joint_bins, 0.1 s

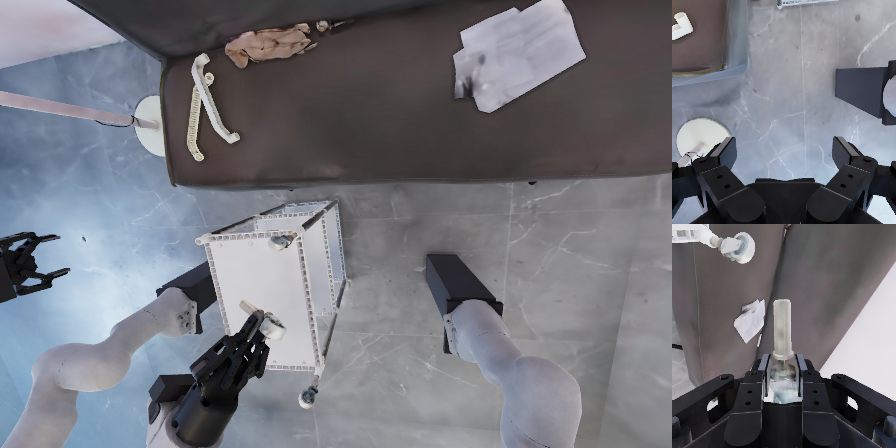R joints 89 14 -6 -88 -53 75 -56, 274 -72 575, 73 -47 -50, 65 26 71, 21. L joints -1 -42 0 -153 0 112 46, 330 572 416, 1 0 -100, -100 3 -1, 85. Camera 513 -261 882, -22 17 -96, -5 -98 -17

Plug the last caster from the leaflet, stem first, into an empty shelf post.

139 147 131 141 114 129 108 0 128 128 128 128 128 128 128 255
